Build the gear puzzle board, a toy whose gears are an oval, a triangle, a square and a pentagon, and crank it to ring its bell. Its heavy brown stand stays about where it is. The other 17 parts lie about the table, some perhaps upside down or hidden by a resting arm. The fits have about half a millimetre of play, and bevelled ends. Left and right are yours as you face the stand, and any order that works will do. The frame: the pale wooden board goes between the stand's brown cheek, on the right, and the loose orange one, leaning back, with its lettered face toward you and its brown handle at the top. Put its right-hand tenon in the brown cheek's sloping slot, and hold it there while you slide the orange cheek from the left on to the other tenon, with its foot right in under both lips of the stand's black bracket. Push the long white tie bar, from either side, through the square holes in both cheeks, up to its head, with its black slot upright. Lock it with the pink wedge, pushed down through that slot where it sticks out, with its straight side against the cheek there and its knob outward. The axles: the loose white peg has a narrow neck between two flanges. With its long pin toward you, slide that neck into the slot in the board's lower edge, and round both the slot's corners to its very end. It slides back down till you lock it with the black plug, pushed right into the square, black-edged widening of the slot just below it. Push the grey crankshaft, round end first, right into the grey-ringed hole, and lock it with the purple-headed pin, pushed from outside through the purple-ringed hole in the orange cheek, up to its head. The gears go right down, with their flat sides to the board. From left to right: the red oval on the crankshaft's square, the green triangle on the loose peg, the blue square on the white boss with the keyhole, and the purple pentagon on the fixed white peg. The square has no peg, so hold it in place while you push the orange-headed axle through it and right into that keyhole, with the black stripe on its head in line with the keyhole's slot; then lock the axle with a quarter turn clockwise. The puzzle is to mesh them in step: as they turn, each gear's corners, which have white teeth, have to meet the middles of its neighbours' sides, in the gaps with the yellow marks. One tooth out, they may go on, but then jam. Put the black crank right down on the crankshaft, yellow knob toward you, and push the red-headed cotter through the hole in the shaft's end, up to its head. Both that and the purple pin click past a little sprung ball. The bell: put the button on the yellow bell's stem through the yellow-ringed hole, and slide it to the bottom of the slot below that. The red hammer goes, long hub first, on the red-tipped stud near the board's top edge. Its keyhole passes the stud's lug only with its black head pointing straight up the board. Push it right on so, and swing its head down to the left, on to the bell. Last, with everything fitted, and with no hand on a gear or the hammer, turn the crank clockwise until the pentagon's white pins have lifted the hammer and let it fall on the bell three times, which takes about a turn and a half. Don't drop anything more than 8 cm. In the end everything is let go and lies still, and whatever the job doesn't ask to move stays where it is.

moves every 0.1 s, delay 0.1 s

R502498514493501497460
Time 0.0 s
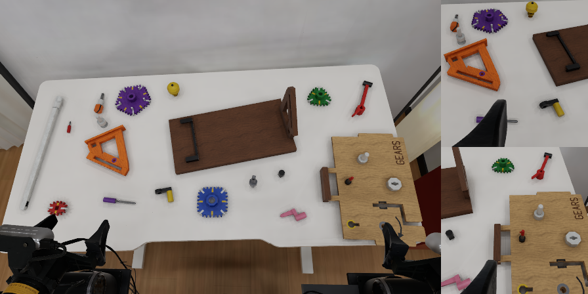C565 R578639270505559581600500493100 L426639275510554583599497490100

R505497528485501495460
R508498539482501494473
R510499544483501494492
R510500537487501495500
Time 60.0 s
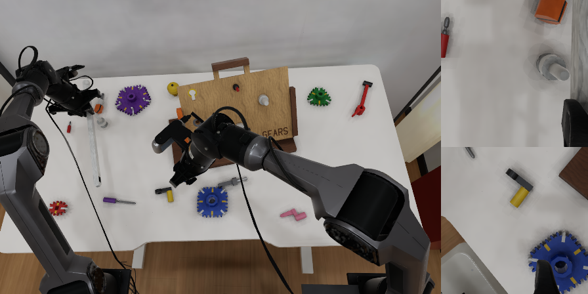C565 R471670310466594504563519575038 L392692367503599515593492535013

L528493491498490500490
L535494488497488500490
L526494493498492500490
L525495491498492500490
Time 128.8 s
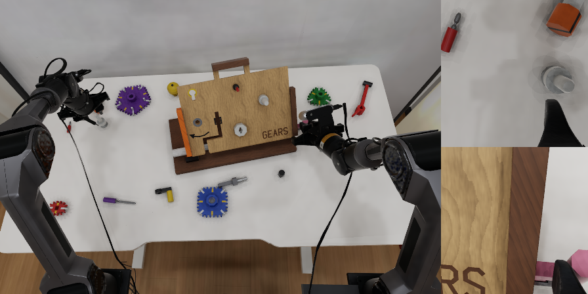C565 R550699356476564573596503528016 L391696368488596524589500546037

R501507497
R501507497
R501507497
R500507497
R500506497
R500500500500500500490
hold
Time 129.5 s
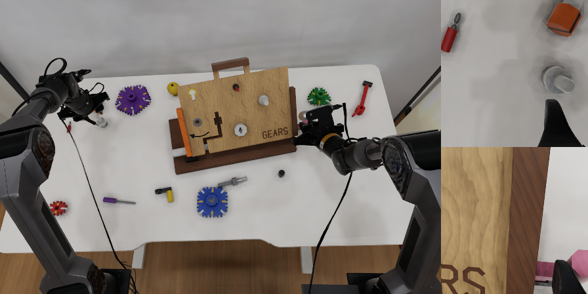C565 R550699356476564573596503529016 L391696368488596524589500546037

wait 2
R500503498499500499490
R501506497498499499490
R501508495497499499490
R502510494496500499490
R501513492495500498490
R502514492495500498490
R503515491494500498490
R503517490494500498490
R503517490494500498490
R503516490494500498490
R503516490494500498490
R503516490494500498490
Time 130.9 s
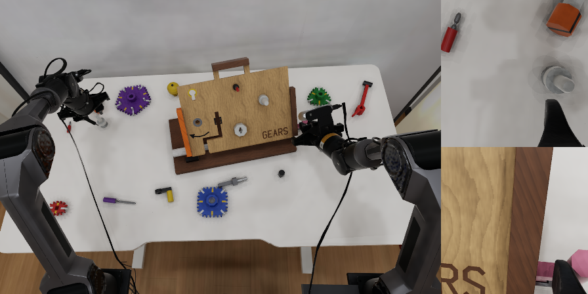C565 R550699356476564573595502530016 L391696368488596524589500546037

R503516490494500498490
R503516490494500498490
R503516490494500498490
R503516490494500498490
R503516490494500498490
R502507495497500499490
R501499500500500500490
R500498500500500501514
R500499500499500500508
R500499500499500500505
R499494502
R499491505503501501500
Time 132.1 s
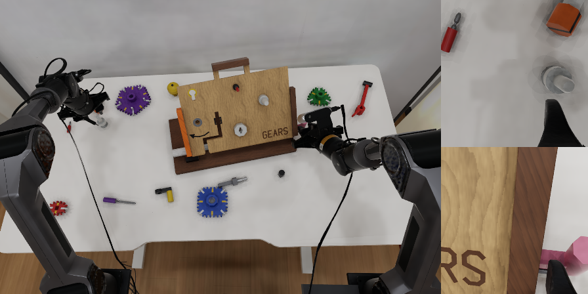C565 R551702355476567570595502530024 L391696368488596524589500546037

R499490505503501502500
R499490505503501502500
R499490505503501502500
R499491505503501501500
R499491505503500501500
R500492505503500501500
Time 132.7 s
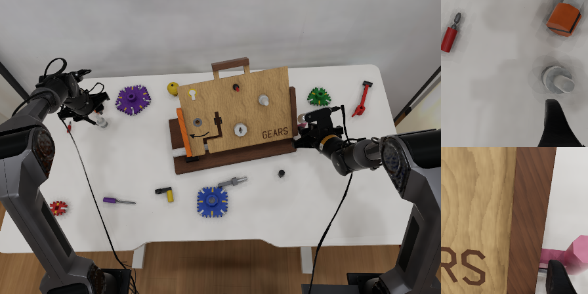C565 R551702355476567571595503530024 L391696368488596524589500546037

R500493504
R499495502
R500498501
hold
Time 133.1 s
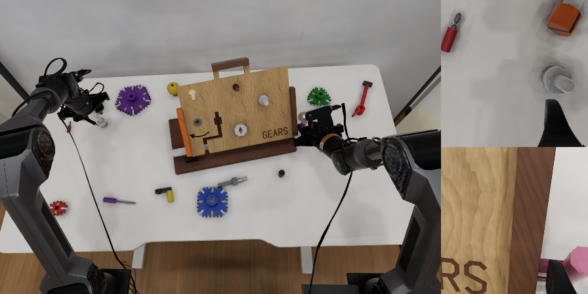C565 R550700356476565572595503530024 L391696368488596524589500546037

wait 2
L499510503
L498518505499501500500
L497521506
L496522507
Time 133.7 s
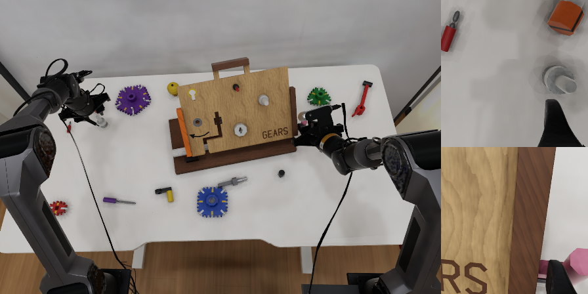C565 R550700356475565572595503530024 L391700368488597522589501546037

L496519508
L495516509
L495514508
L495511507
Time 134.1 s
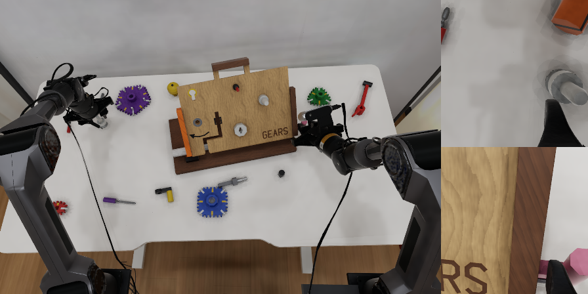C565 R550700356475565572595503530024 L391704369488597522589501546037

L494511507
L494511507
L494511507
L494510506
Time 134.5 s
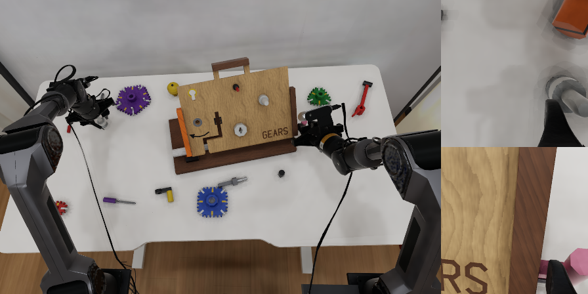C565 R550700356475565572595503530024 L390707370488597522589500545037

L494507505
L494505504
L494503504
L494503504
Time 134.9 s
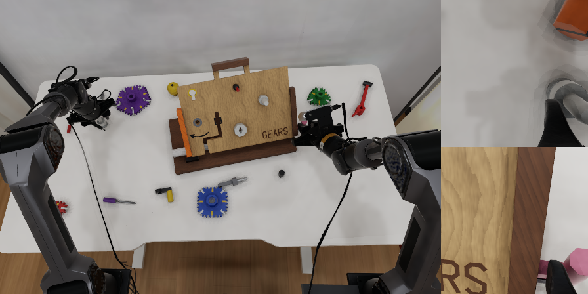C565 R550700356475565572595503530024 L390708371488597522589500545037

L494503504502500501463
L494503504502500501463
L495503503501500501478
L497502501500500500490
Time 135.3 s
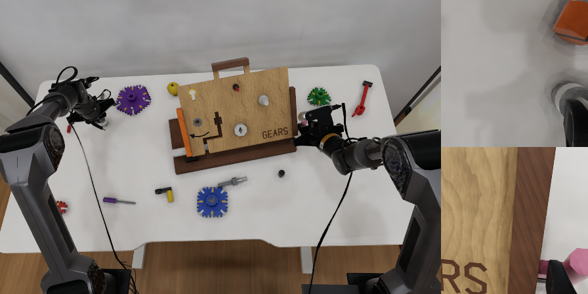C565 R550700356475565572595503530024 L390708372488596523589500545011

L498502500500500500490
L500502499500500500490
L501502499
L501502498
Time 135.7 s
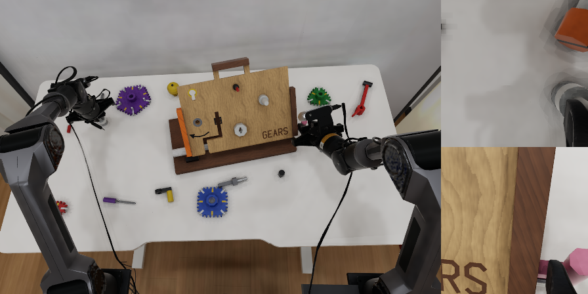C565 R550700356475565572595503530024 L389708372488596524589500545011

L501502498
L501502498
L501502498
L500502498
L500502498
L501502498
L501502498
L500502498
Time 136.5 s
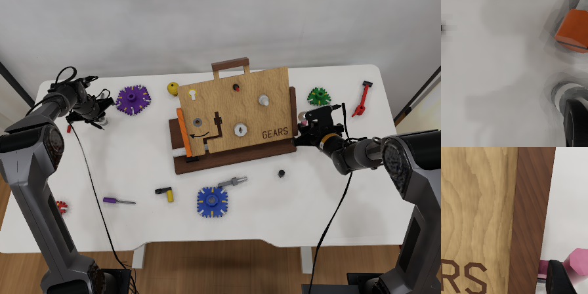C565 R550700356475565572595503530024 L389708372487596525589500545011

L500502498
L500501498
L501501498
R503493491 L502489499
R506486483499500499500 L504476499
R506476482495500494517 L514460504503503499490
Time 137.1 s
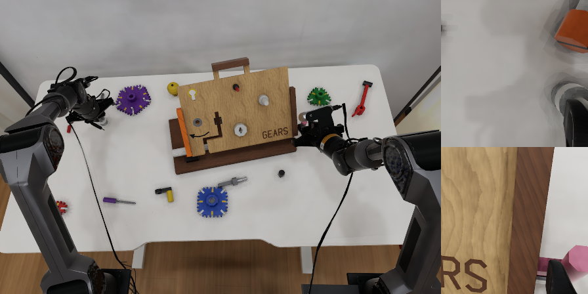C565 R551698354476565572595503530024 L389708371488596524589501545011

R504469486492499488517 L525444512508506499490
R500476489488498487509 L533440520513509500490
R495483490487497489500 L537445522514510499490
R492488491487497491500 L537452521514510499490
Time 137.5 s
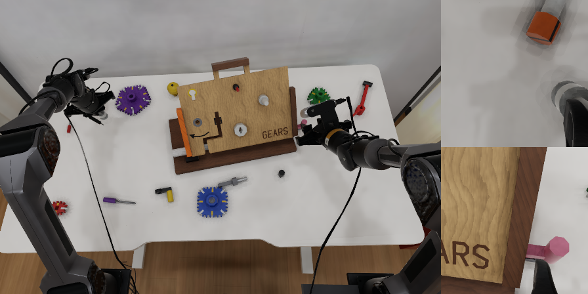C565 R552689351483574565595495532040 L396695373490595530592498538011

R493492492490498493500 L527463517511507499490
R494496490490498494500 L527462516512506499490
R494499487489498494500 L530459516513507499490
R493500484487497494500 L535454517515508499490
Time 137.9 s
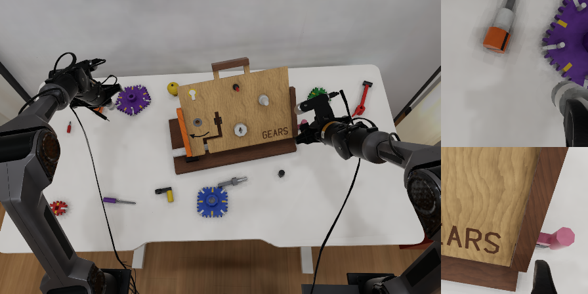C565 R550688348487582555593492535040 L404688375493592538595494531011

R494499487490498496500 L529460516513507499490
R495502485490498496500 L529459514514507499490
R495504483488498496500 L530457512514507498490
R495506480486498495500 L535452511515508498490
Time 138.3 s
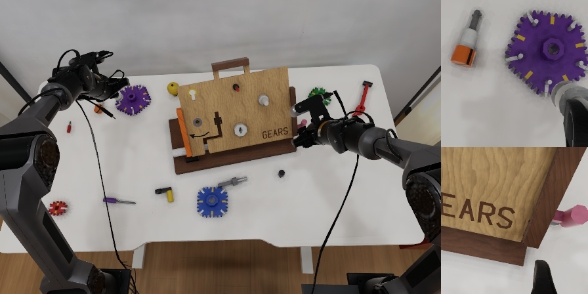C565 R549689344490589545592491538040 L413680377498588547597491523011

R495504484489498496500 L528458511513506499490
R495507481489498496500 L529457510513506499490
R495510479487497496500 L531456507514506498490
R495512475485497496500 L535451506516508498490
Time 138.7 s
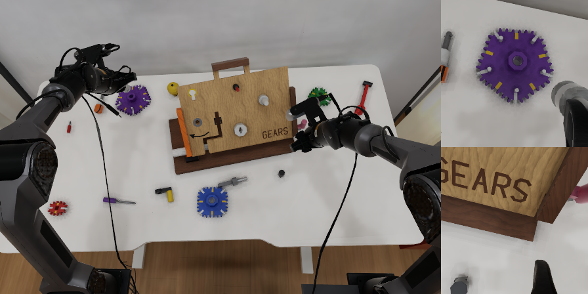C565 R549691339493594534591491541040 L421672378502584555598488515011

R496510480488497497500 L528458507514506498490
R495508479488497497500 L529458506514506498490
R495508477487497497500 L533458503514507498490
R494509473484497496500 L539454501515508498490
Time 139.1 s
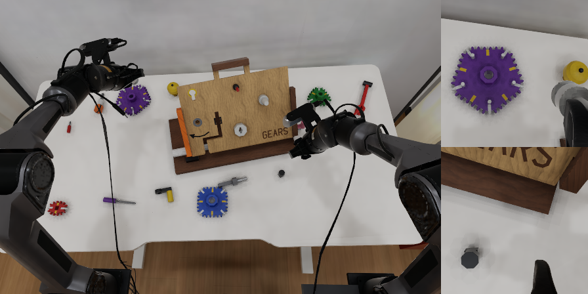C565 R548693333496597522589494545040 L430664377507577563599486506011

R495507478487497497500 L530460503513506498490
R495506477487497497500 L531461501513506498490
R494505476487497497500 L535462498514507497490
R494505472485496497500 L542460496515509497490
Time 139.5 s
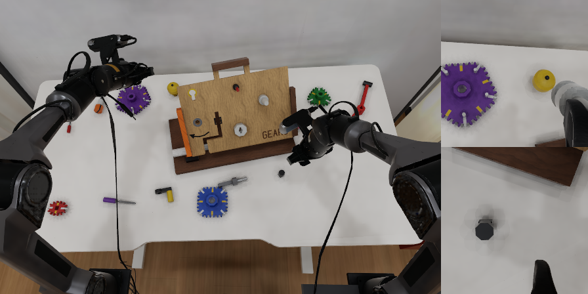C565 R547695327499599510588496548040 L439657376513571569599484497011

R495504477488497498500 L533464499513507497490
R496503485492498499500 L533466497513506498490
R496501491495499500500 L536467494514507498490
R496501494496499500500 L543466491515508498490
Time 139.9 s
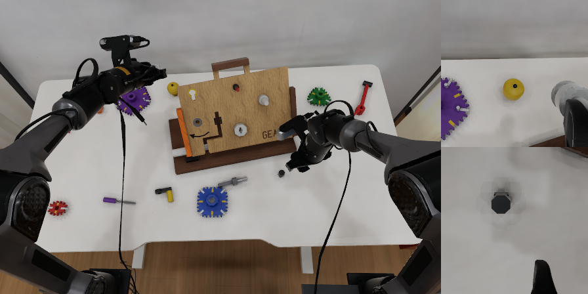C565 R547696323500600502587499550040 L450652373520565574598484488011

R496501495497499500500 L533469494513506498490
R496501494 L532471493513506497490
R497501495 L535472489513506497490
R498500497 L541472486514508498490
